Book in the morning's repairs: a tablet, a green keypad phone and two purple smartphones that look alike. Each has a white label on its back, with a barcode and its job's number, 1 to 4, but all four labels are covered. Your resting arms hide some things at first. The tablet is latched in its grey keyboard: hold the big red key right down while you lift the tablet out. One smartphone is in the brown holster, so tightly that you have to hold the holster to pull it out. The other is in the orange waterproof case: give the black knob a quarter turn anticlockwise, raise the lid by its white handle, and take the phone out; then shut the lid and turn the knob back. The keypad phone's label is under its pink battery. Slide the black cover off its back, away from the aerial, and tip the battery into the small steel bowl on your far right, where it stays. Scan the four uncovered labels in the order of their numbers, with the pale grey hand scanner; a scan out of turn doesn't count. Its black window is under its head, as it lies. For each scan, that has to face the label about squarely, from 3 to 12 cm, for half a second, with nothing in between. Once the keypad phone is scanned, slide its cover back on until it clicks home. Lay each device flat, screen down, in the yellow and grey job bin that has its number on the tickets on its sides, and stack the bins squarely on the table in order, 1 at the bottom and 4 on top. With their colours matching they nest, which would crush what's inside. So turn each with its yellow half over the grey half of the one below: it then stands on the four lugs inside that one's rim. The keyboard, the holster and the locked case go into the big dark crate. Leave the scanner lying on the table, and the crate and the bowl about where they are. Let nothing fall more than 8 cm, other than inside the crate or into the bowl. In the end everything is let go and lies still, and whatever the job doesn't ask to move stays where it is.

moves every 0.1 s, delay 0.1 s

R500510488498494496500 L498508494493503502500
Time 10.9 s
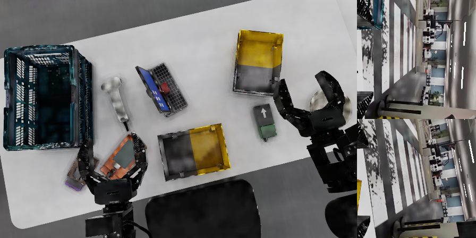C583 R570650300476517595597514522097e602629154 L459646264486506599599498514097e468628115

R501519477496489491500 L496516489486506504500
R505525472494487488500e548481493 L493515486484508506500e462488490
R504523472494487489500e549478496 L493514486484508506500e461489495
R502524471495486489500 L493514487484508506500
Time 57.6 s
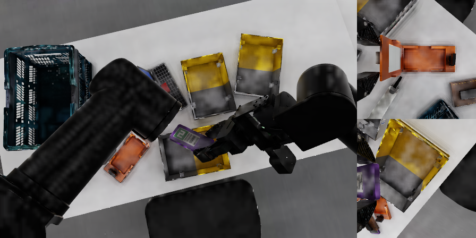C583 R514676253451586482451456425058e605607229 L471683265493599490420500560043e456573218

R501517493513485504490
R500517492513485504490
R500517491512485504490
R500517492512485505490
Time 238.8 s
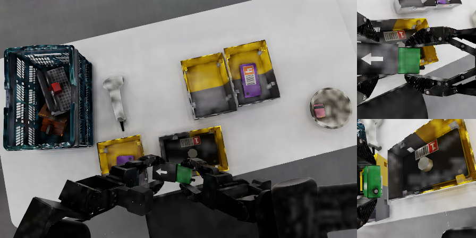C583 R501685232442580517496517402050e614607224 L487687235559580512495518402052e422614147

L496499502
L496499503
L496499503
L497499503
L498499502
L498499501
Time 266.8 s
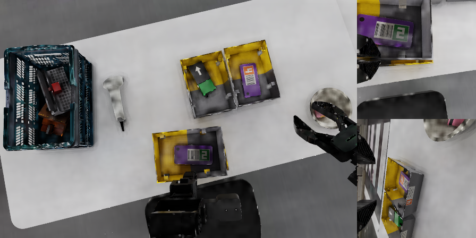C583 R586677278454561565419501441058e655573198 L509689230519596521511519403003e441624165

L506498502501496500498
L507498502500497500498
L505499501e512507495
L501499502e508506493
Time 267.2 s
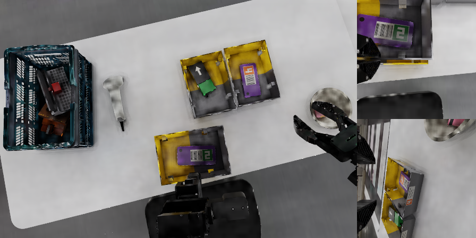C583 R586677278454561565419501441058e655573198 L512688230518596522516519403003e444625166

hold
hold
L498499502
L498499501
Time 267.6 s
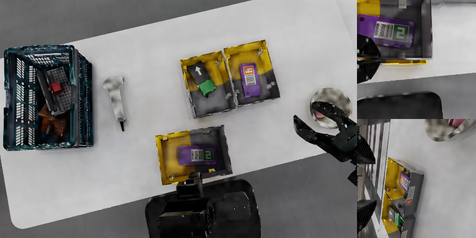C583 R586677278454561565419501441058e655573198 L513689230518596522516519403003e446627165

L499499501
hold
hold
L500506501500499500498
L502512502
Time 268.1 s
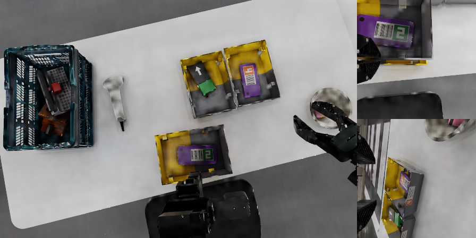C583 R586677278454561565419501441058e655573198 L512689230518596522516519403003e446627165

L503514501
L503511500
L502506500e508505491
L502505500e508505490
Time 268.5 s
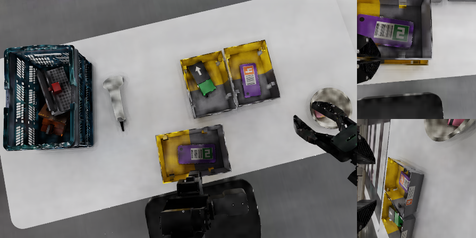C583 R586677278454561565419501441058e655573198 L513693231517596522517519403003e448628163

L502508499
L500506500
L501505500
L501506500
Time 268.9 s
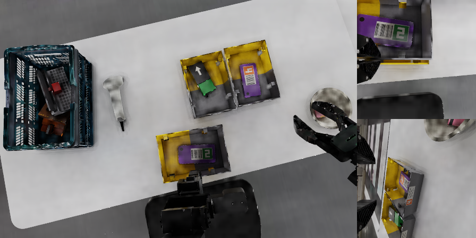C583 R586677278454561565419501441058e655573198 L513696231517596522517519403003e450629160

L501505499
L501502500500499500521
L501502500500499500521
L501502499500500500517
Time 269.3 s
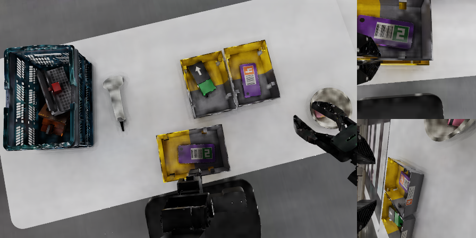C583 R586677278454561565419501441058e655573198 L513697231517596523517520404011e450629159

L501502498500500500507
L501501498
hold
hold
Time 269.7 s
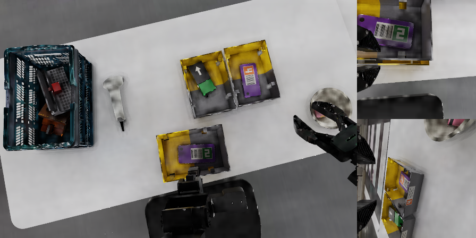C583 R586677278454561565419501441058e655573198 L513697231517596523518520404023e450629160

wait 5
L496480499
L492460498
L493464511504508504500
L496479519506515508500
L495488525506516510500e493491519
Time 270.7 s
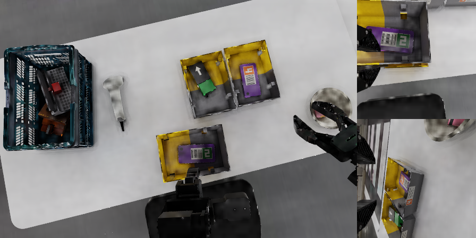C583 R586677278454561565419501441058e655573198 L512686232516596523510522403023e446626165

L494491529507515509500e495491518
L495493530506515509500
L493492529507515510500
L493493531507515510500
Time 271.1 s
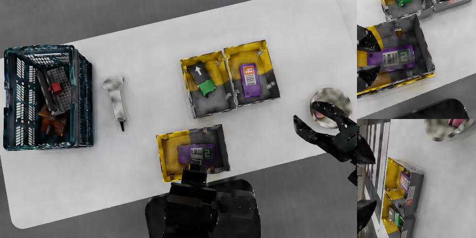C583 R586677278454561565419501441058e655573198 L510682242509595529485530406023e443622173

L494495533506516509500
L493497535506515510500
L492498535507515510500
L494499533507516509500
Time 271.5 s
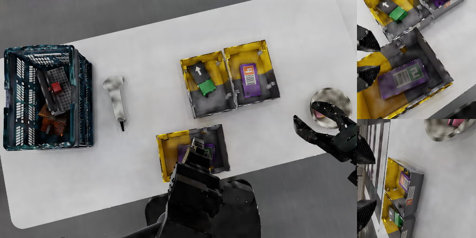C583 R586677278454561565419501441058e655573198 L509681255504593536460534415023e441617181

L493498532506515509500
L492500533506515510500
L493502534507515510500
L494505531506515510500
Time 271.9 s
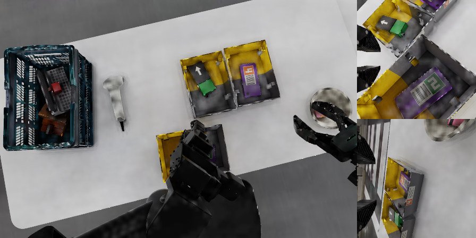C583 R586677278454561565419501441058e655573198 L508681267501590543437535430023e440612188

L494508529506515510500
L495510528506515509500
L495512526506515509500
L495512524506514509500
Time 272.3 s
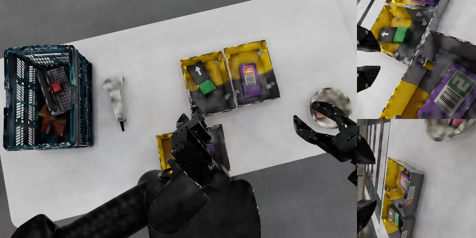C583 R586677278454561565419501441058e655573198 L507685278501586551419531449023e441607193

L495512520505512508500
L495510517504509507500
L496505510502505504500
L498503508501504503500
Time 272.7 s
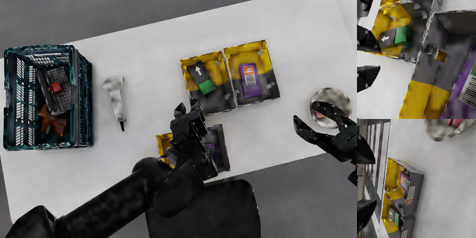C583 R586677278454561565419501441058e655573198 L505689285501583556410525464023e443605197

L498504509502505503500
L498504510502505503500e504501501
L497504508502504503500
L499503507502503501500
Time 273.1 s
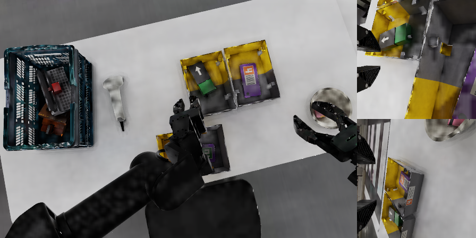C583 R586677278454561565419501441058e655573198 L505691289501581558407522471023e444604198

L499504506501503502500
L498504506501504503500
L499501506501503502500
L498500503
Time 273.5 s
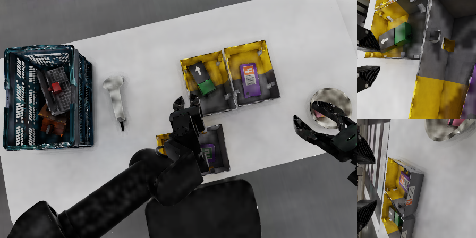C583 R586677278454561565419501441058e655573198 L505693291502581559405520476023e446605199

L500499502
hold
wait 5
L501511508
L502520515
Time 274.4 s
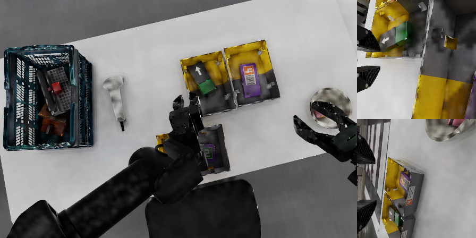C583 R586677278454561565419501441058e655573198 L505693292502580560405519477023e447604200

L500521513
L498519509
L499516508
L499514506
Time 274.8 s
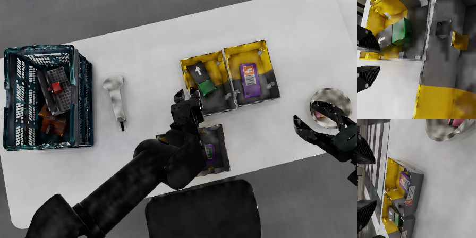C583 R586677278454561565419501441058e655573198 L506700298502580560405520477023e455606202

L499512505
L499510504
L500506501
L500506501
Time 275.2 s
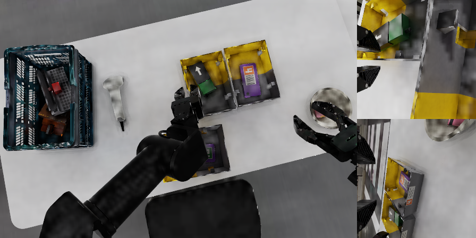C583 R586677278454561565419501441058e655573198 L506704300502580560405519477023e460606203

L500507502
L500508502
L499508502
L500506500500500500477
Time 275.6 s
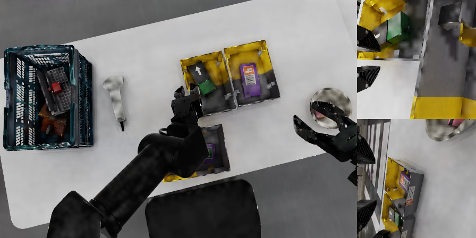C583 R586677278454561565419501441058e655573198 L506706302502580560405519477023e463607204

L500503499500500500477
L500502498500500500485
hold
hold
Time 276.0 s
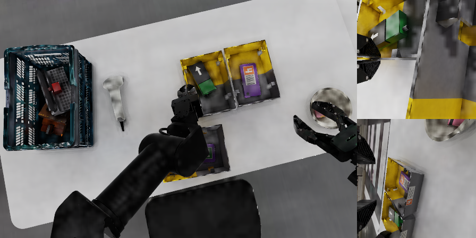C583 R586677278454561565419501441058e655573198 L506706302502580560405519477003e463607204

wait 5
L500482499499503500498
L500462498499506500498
L501441504502512499498
L504431507503518498498
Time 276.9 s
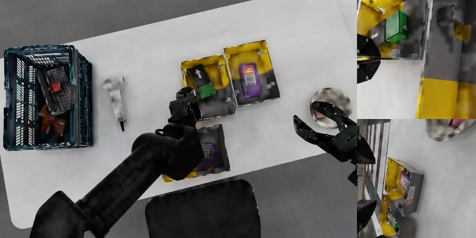C583 R586677278454561565419501441058e655573198 L505699299505582557403518483003e455603204

L503430505502520499498
L502429506502519499498
L503429506503519499498
L501430505503519500498
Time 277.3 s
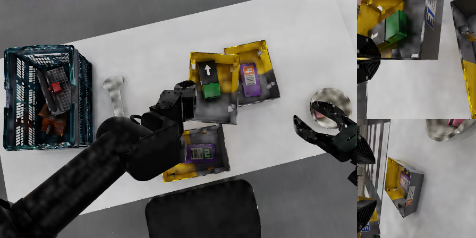C583 R586677278454561565419501441058e655573198 L506675297522582553402520510003e440588206

L501430504503520500498
L501430505503520499498
L499436503502519499498e492464503
L499442501502518500498e495468502
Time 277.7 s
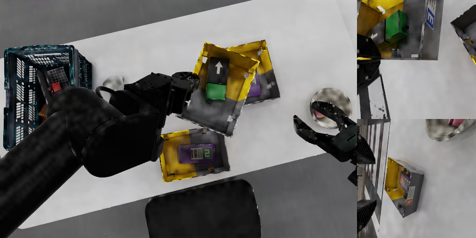C583 R586677278454561565419501441058e655573198 L507652295538581545410520539003e433572207

L500451486502518499498
L501458472503518499498
L501476465502516500498
L503487466501514500498
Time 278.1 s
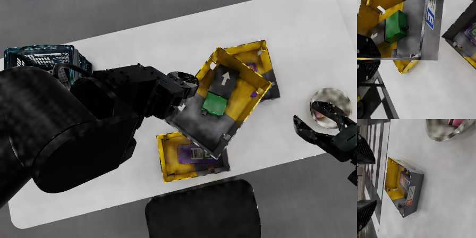C583 R586677278454561565419501441058e655573198 L507636286548581534423520561003e428563205

L503494465501513500498
L502495477501508500498
L502507483501509499498
L502518483501513499498
